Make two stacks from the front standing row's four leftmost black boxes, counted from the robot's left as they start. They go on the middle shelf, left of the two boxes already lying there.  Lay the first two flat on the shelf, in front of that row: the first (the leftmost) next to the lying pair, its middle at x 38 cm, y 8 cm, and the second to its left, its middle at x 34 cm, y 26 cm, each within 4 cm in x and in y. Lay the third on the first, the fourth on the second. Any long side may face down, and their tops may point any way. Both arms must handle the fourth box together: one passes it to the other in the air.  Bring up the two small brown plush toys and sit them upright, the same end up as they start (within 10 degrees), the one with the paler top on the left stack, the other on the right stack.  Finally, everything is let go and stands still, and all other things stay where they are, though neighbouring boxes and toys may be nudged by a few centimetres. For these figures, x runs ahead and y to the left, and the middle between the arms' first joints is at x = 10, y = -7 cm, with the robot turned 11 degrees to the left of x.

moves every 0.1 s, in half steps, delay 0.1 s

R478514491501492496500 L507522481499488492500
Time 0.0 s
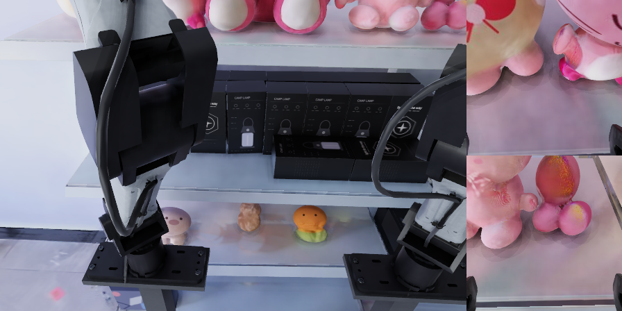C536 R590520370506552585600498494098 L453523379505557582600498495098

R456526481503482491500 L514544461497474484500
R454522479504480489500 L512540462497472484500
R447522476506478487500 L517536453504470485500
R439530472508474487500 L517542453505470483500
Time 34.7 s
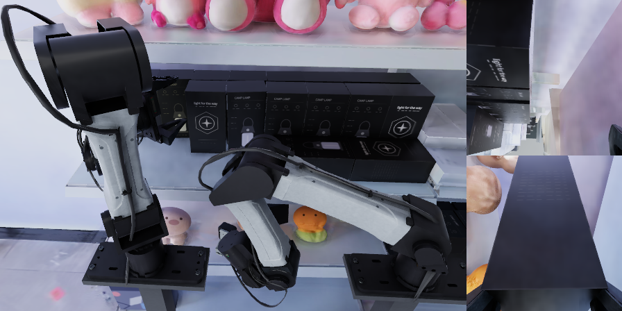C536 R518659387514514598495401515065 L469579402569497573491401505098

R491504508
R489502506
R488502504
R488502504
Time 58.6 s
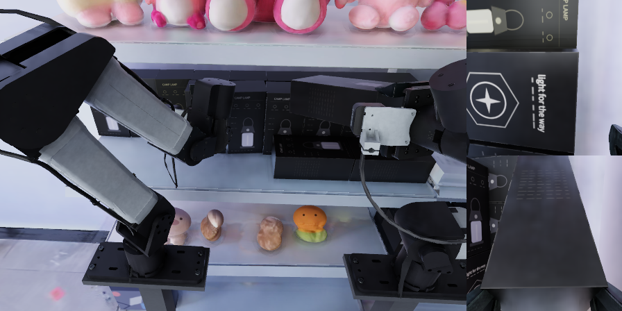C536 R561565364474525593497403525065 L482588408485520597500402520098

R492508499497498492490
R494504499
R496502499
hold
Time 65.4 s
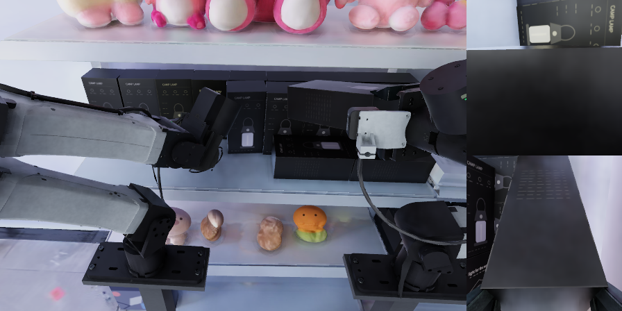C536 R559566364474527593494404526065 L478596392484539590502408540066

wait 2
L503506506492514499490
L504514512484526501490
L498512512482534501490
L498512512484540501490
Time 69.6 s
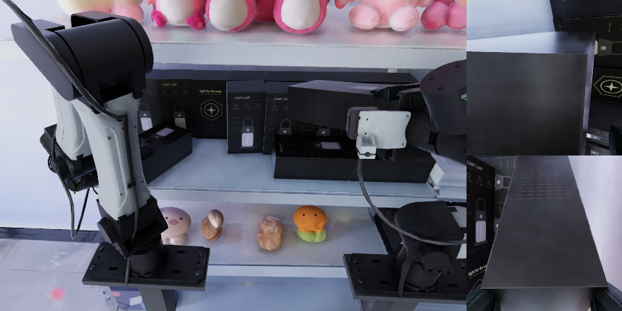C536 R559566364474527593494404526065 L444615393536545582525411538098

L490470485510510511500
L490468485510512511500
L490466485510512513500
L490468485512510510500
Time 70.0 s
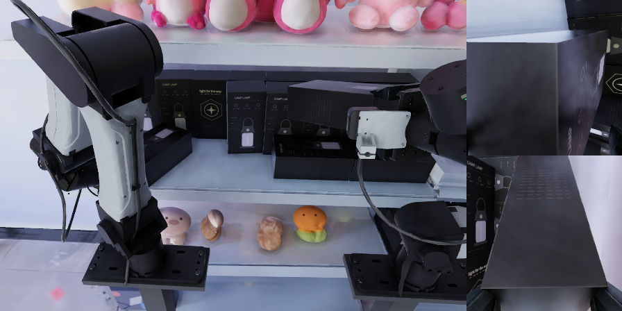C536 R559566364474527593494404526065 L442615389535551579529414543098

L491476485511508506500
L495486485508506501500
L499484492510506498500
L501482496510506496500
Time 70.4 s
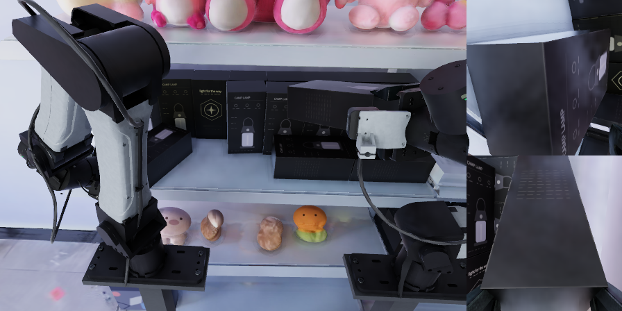C536 R559566364474527593494404526065 L440615385532554578534417544098

L501482494507504495500
L501482492505502493500
L499480492507502493500
L499478494507502495500
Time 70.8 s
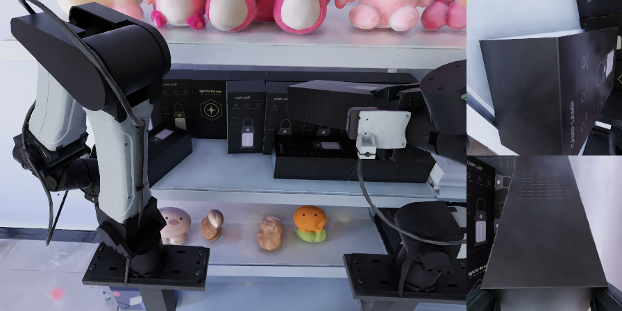C536 R559566364474527593494404526065 L439615383532558575533419548098

L500478502511502494500
L503478506513504494500
L505478507513504492500
L507478507513502492500
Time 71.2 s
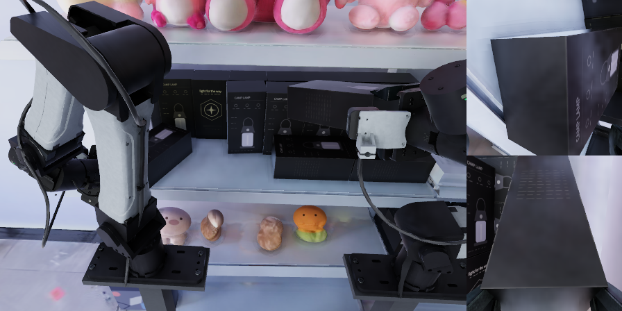C536 R559566364474527593494404526065 L438615382531559575535420549098

L507478507513502490500
L510478509513502490500
L510478509513502490500
L508480509513502492500
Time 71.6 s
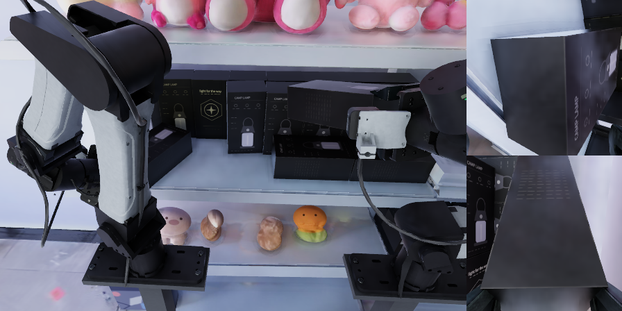C536 R559566364474527593494404526065 L438614382531558575534419548098

L507484507511502494500
L505490505507502495500
L505494503
hold
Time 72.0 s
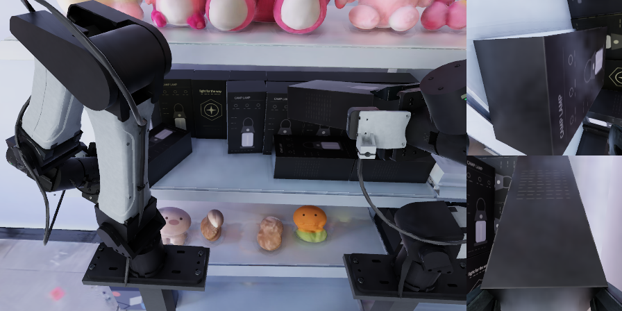C536 R559566364474527593494404526065 L439612383533553578533416544098

hold
hold
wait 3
L527512494489498494500
L555524489478496489500
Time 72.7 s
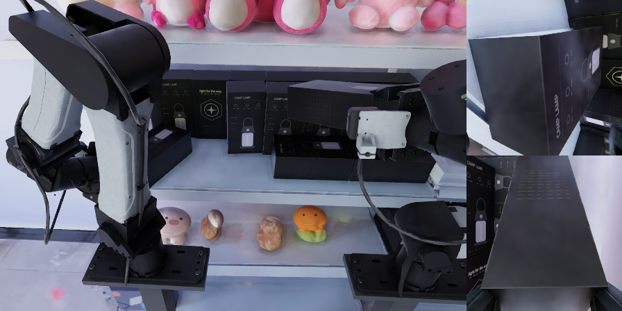C536 R559566364474527593494404526065 L439612383534553578531416544098

L557526487476494488500
L566530483473492486500
L568532483473492486500
L571530486474490488500
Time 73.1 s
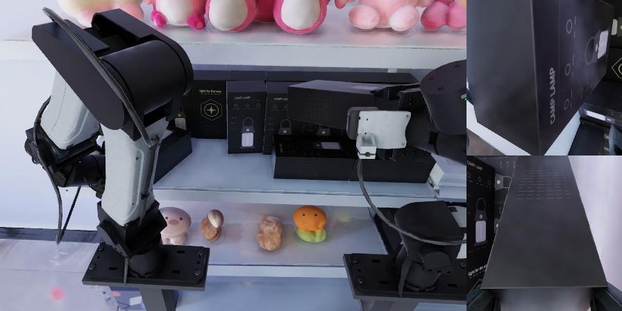C536 R559566364474527593494404526065 L449613382537558573529418550098

L561528490476488490500
L551520502478484491500
L544514511483480493500
L540506522487476496500
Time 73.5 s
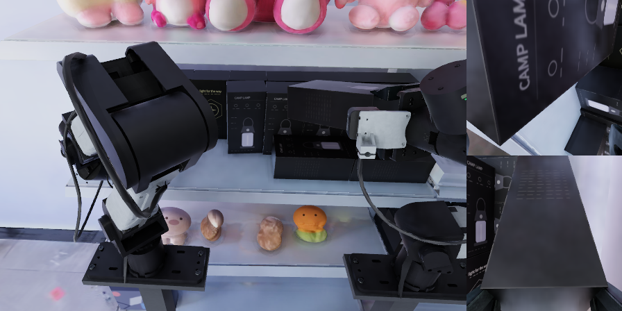C536 R559566364474527593494404526065 L459612385538560570530420552098

L537504528491472495500
L536500537495468497500
L535498541499464494500
L516508526495466495500
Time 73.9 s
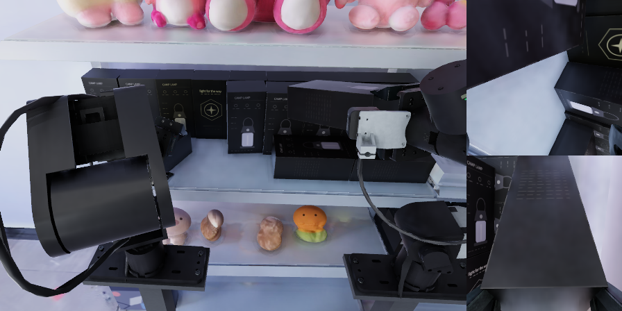C536 R559566364474527593494404526065 L469607393535556575530417548098

L514512524497462494500
L525508530501464496500
L518512521499470496500
L515512518501466496500
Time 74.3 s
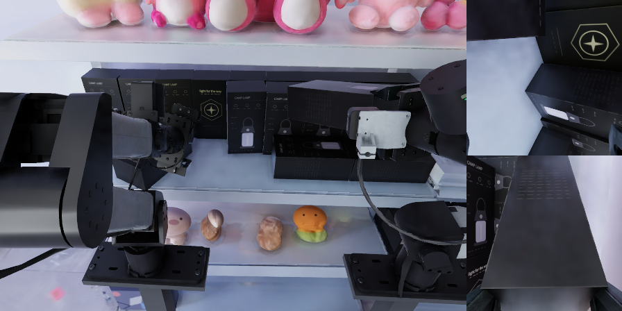C536 R559566364474527593494404526065 L477604399532552579524415546098

L526498522512464496500
L521498515510470496500
L516504510509464494500
L524492512515464491500
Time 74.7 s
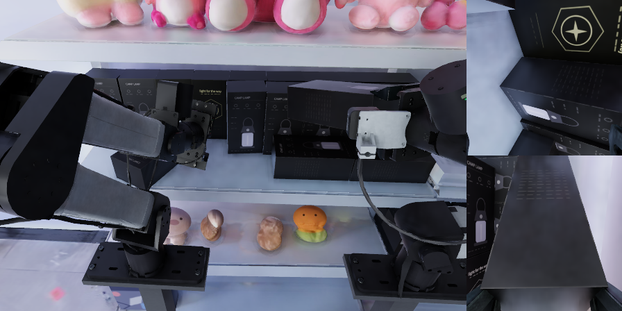C536 R559566364474527593494404526065 L486600403528544585518410540098

L517498505511468494500
L521480507515466490500
L543446515528466483500
L548446519525472482500
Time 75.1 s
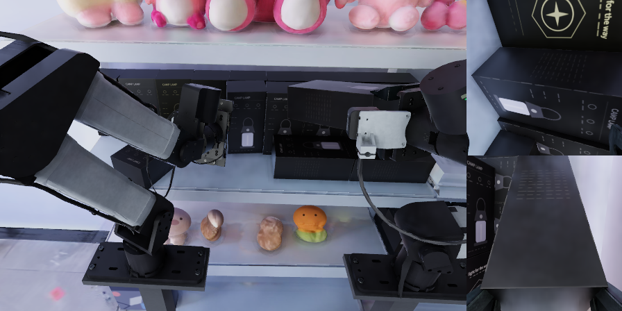C536 R559566364474527593494404526065 L497596403525534591511406532098

L528456522520474485500
L509470519512478488500
L508478513509484492500
L510476511509488492500
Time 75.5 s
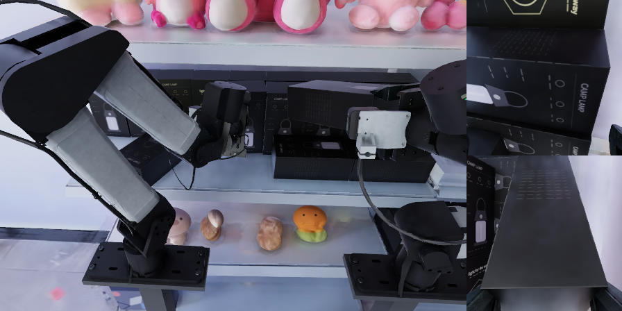C536 R559566364474527593494404526065 L503592406521526594504404526098

L510478509509490492500
L509480507509490492500
L509482507507490493500
L509484507507492493500
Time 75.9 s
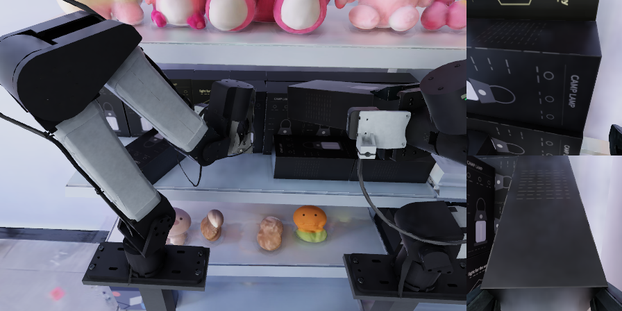C536 R559566364474527593494404526065 L506590407521524595502403524098

L507482507507492493500
L503486504505492495500
L498486502505492495500
L496486501505492495500
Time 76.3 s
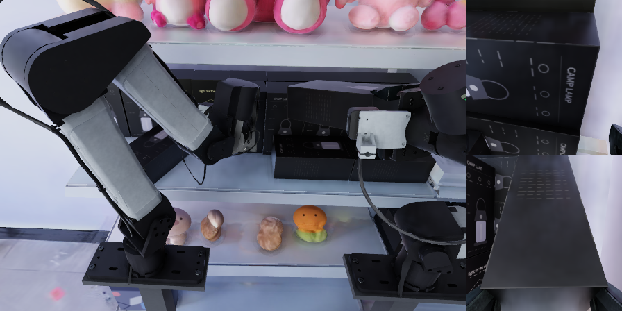C536 R559566364474527593494404526065 L508590408521522595501403522098

L496488501505492495500
L496490501503492495500
L496490501503494495500
L494492501503494495500
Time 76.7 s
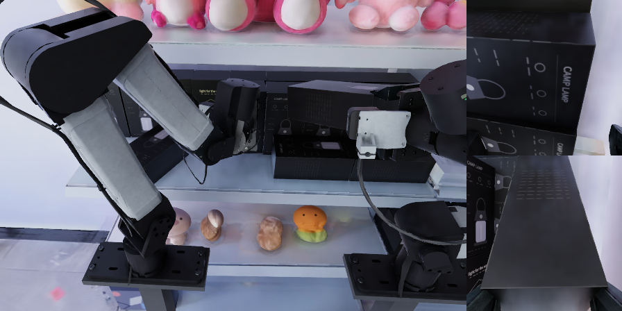C536 R559566364474527593494404526065 L507589408520521596500402522098

L496494501
hold
hold
hold
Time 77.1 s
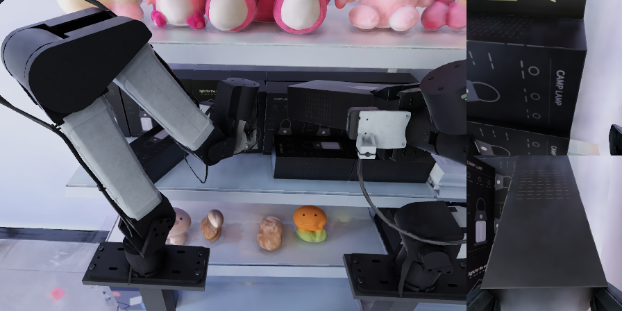C536 R559566364474527593494404526065 L507588408518519596498402520098

hold
hold
L505502519498506500500
L508500539498512500500
L509498555498512498500
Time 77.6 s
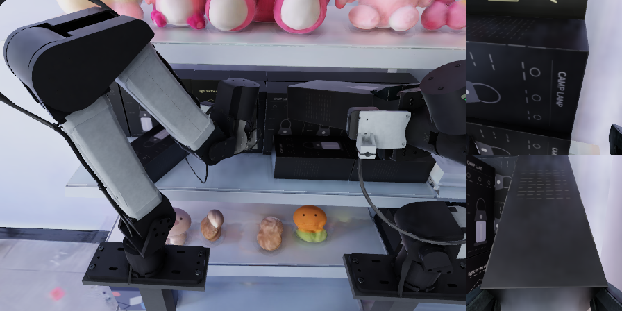C536 R559566364474527593494404526065 L507589411518520596498402521098

L510498559498512498500
L509510543490510500500
L506518527484508501500
L505518515482506499500
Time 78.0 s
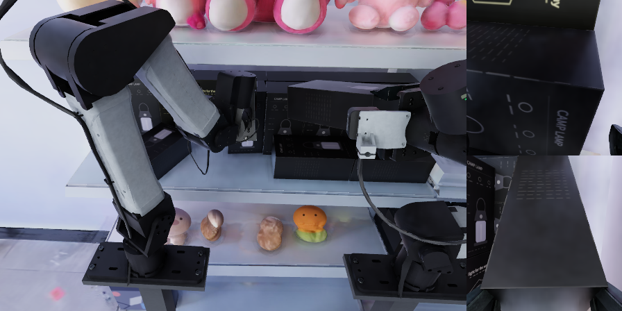C536 R559566364474527593494404526065 L507590418520525595498403526098

L502514514483504497500
L501518508487504496500
L501524504489502496500
L500534500488502498500
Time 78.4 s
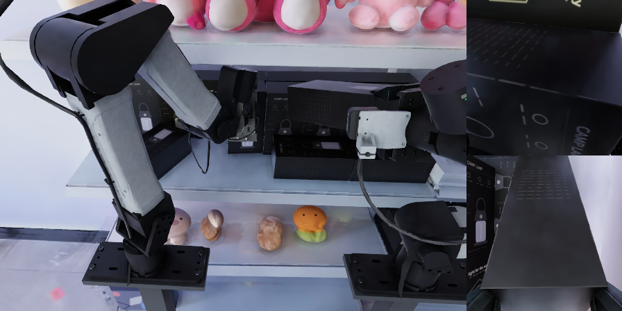C536 R559566364474527593494404526065 L508593419521531593498405532098

L498538500486502498500
L496548499484502501500
L493558497482502501500
L494556487483502505500
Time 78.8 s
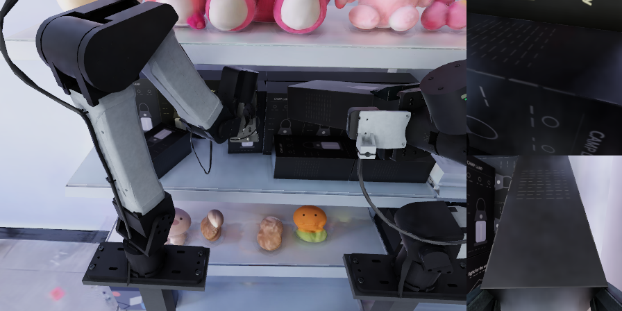C536 R559566364474527593494404526065 L508593420521531593494406533098

L492552477485502507500
L489548469485502507492
L484546466487500508492
L484544450491498510490
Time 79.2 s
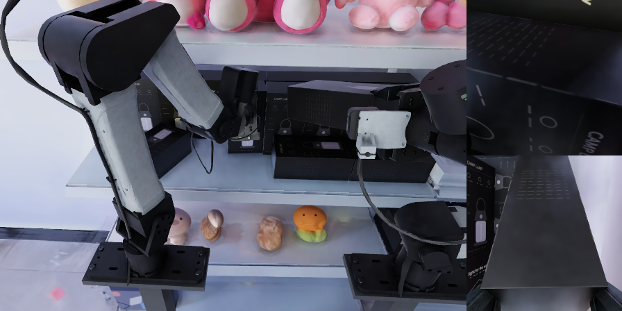C536 R559566364474527593494404526065 L508592420521530593493406532091

L483546436496498511493
L483546420500498512490
L480546416502498514493
L482548414502498514491
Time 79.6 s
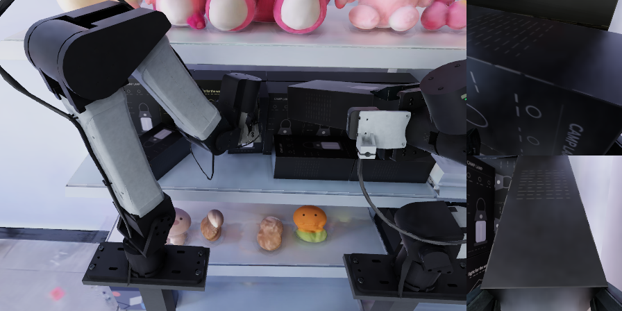C536 R559566364474527593494404526065 L509591411520523595492404525080

L482550416503496516494
L486552417501500516491
L491552418501504516493
L490536449498506514506
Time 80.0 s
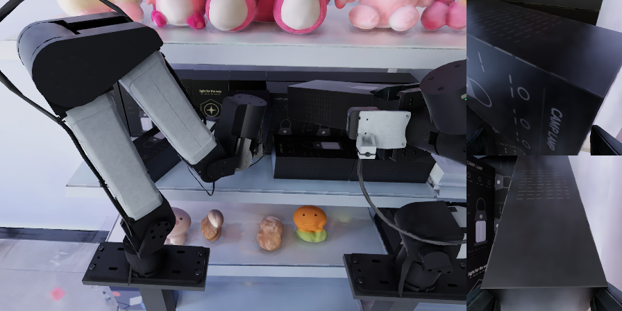C536 R559566364474527593494404526065 L510593398521517596493402519069

L485520480498504514509
L484502499500502512516
L484492501502504510511
L483484505501502506516
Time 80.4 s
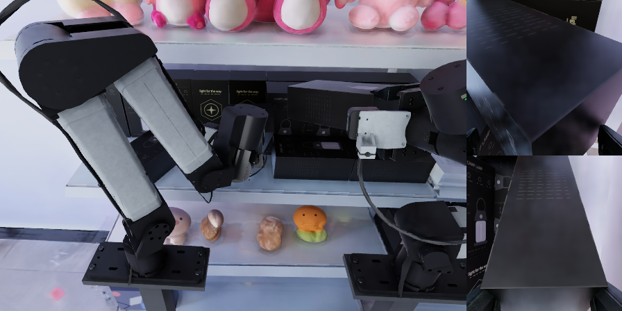C536 R559566364474527593494404526065 L510593396522518596496402519087

L483480509503500504511
L487492504496500499506
L492508499489500496500
L497522494481500493500
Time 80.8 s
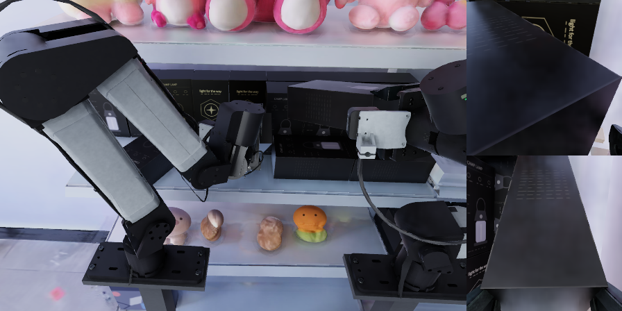C536 R559566364474527593494404526065 L509595396522523595501403523098

L501526494476500490500
L505518493478498487500
L512504496483498484500
L512490502491498483460
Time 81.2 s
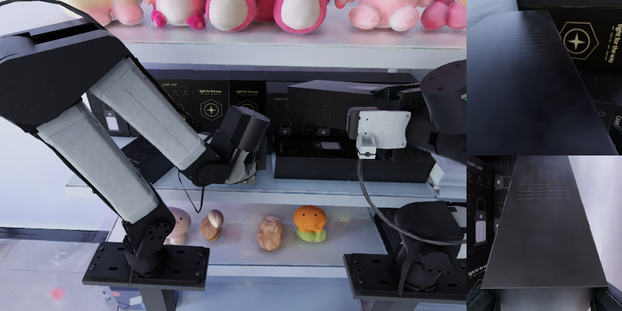C536 R559566364474527593494404526065 L507604393520539590504408539098

L511488506497500484460
L504488513500496490472
L499494516499494494485
L496472488511496492486
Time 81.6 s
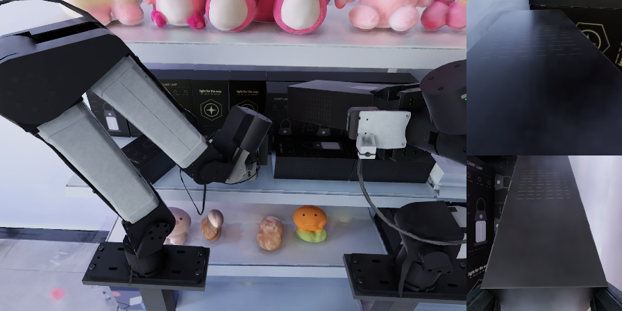C536 R559566364474527593494404526065 L508605393520540589502409541066

L492450461525500490486
L488452463523498492490
L485458484519494493490
L488470502512492496490
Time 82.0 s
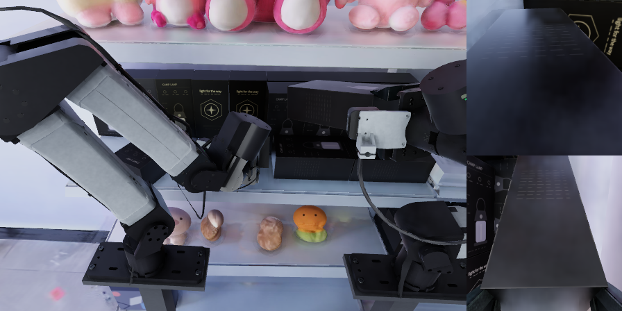C536 R559566364474527593494404526065 L508601388524534591500406535066

L487478504510492496490
L487478504510492496490
L487478504510492496490
L488484504508494499490
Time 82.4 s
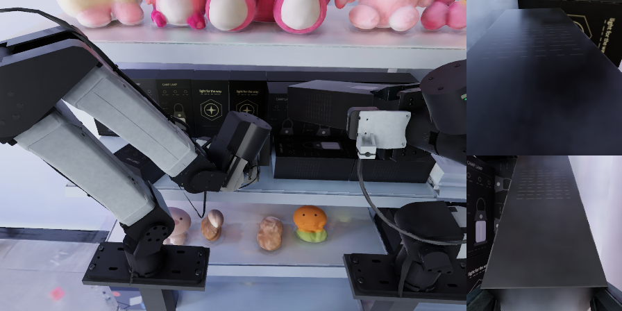C536 R559566364474527593494404526065 L508600388523532592498406533066

L490492502
L494498501
hold
hold
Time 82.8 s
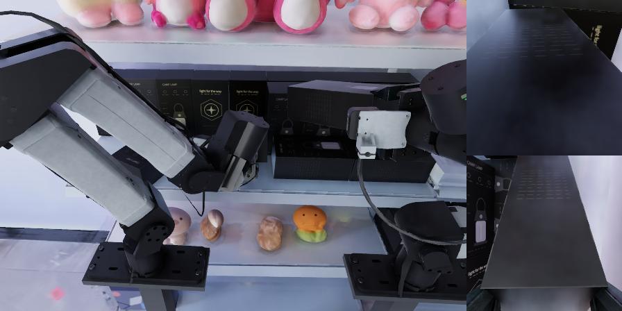C536 R559566364474527593494404526065 L506598389521529593498405531066

hold
hold
L500474514500504498490
L498448527500508498490
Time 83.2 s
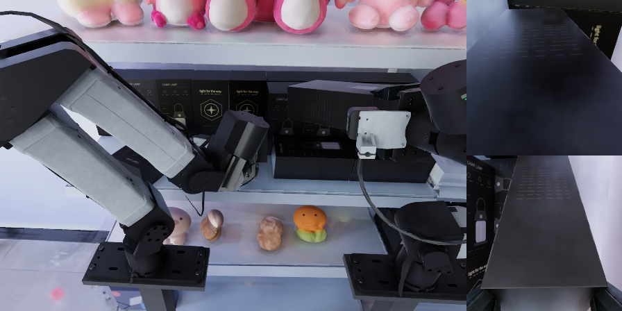C536 R559566364474527593494404526065 L506598389521530593499405531066

L505444528500508498490
L497430529503510495490
L482424525505512495490
L483436519505510495490
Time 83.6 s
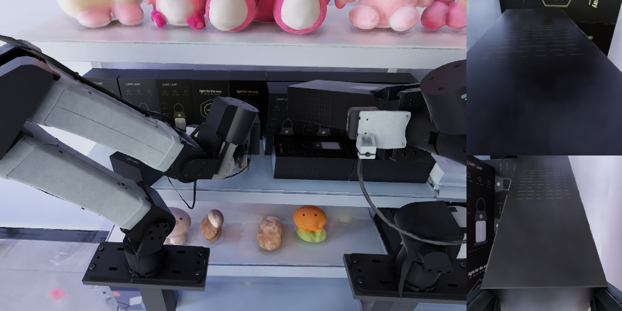C536 R559566364474527593494404526065 L499594392520532593501406533066

L478436514507510495490
L471440509506512497490
L469440507507510495490
L464452502507510495490
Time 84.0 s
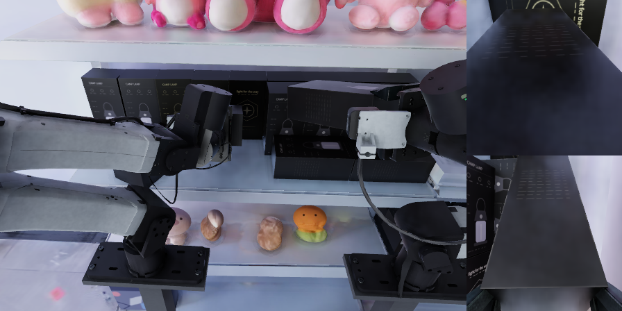C536 R559566364474527593494404526065 L490589393517531593502405531066

L459474495502510500490
L477482494502512500490
R475518496495490495490 L489482494504514497490
R450536492490482489490 L493490493500514498490
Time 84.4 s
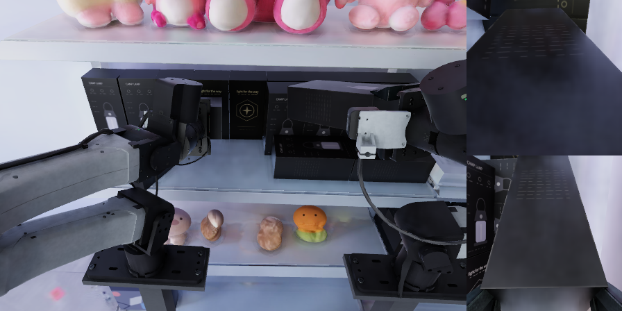C536 R559566364473527593494404526065 L481586393515529595501404529066

R436552490485476484490 L489494492498514498490
R422564494485472480490 L483492495500512498490
R413560498486470486490 L483488495502512498490
R429548497490472487490 L495488493502514498490
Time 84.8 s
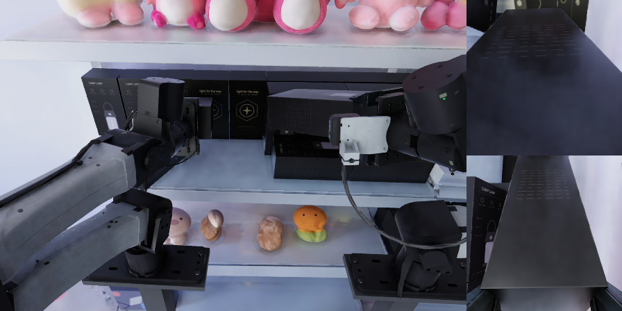C536 R548570364465531588491405530065 L474586392512530595501405530066

R427550500490468485490 L495490493502516498490
R423550502492468489490 L491488493502516498490
R414550508493464493490 L483488495502514500490
R410558507494458491490 L485486496504516499490
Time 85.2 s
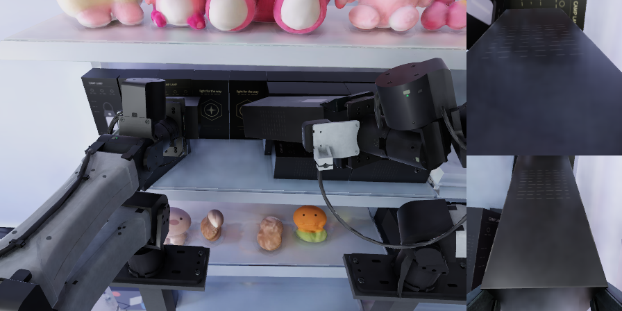C536 R537574366457533584486406530065 L466586391508530595500405530066

R413560510495454493490 L489488498502520500490
R413560510497450494490 L490494500500522498490
R418560509499446494490 L492474499504524501490
R422560507501442496490 L492452501512526502490
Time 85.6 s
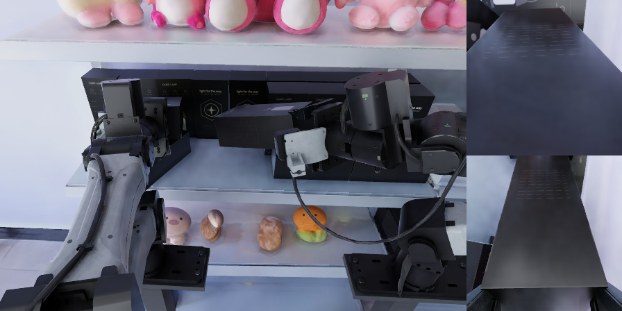C536 R525582373447534578480406528065 L457587391504531595500405531066

R431560501501440496490 L494442499515528504490
R437550496504440499490 L494440499515530506490
R444542493506438501490 L493440497513534506490
R448540492507436503490 L493438497513536506490
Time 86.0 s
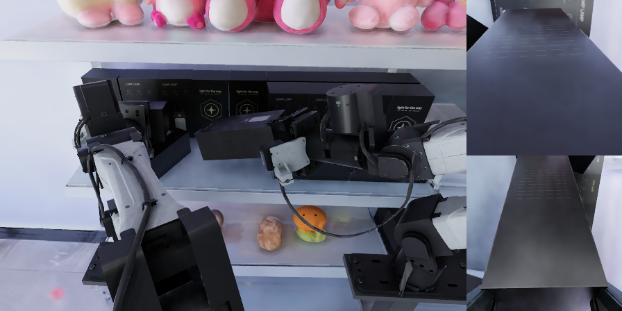C536 R518590379435534568474406521065 L449587390502533594500406533066

R456538489509436503490 L488432498515538506490
R461540484509436505490 L483430497515540506490
R468538477509440505490 L480432499519542503490
R471534472507444505490 L478430502523542504490
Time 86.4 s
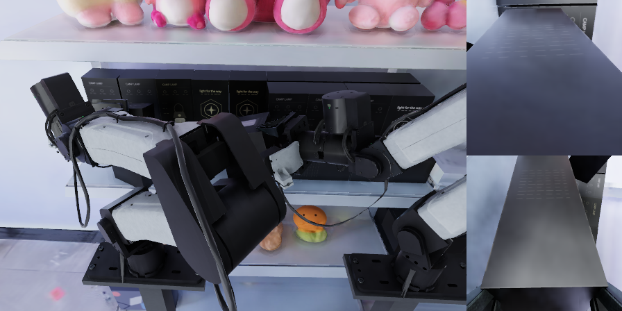C536 R515597385424530557471405511065 L439587388506537593499407537066

R476532465505450505490 L478432504529542503490
R480528465507454507490 L475430506533540503490
R484524464503464508490 L473432506537538502490
R490526461501472506490 L471434507539536502490
